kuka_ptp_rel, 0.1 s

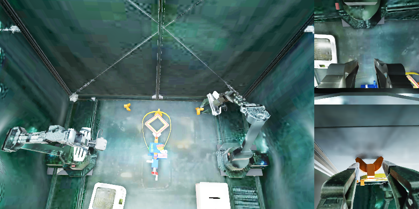R joints -87 20 28 48 56 52, 339 -312 32, -9 60 -79, -99 -15 0, 33. L joints -3 -44 26 1 102 1, 3 336 277, 1 -9 -100, 100 -8 2, 26. Camera -226 20 1231, 44 -2 -90, 1 -100 2

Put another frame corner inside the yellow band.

R: PTP_REL {A1 0.05, A2 0.10, A3 -0.09, A4 -0.08, A5 0.05, A6 0.12}
R: GRIP(28.8)
L: GRIP(26.1)
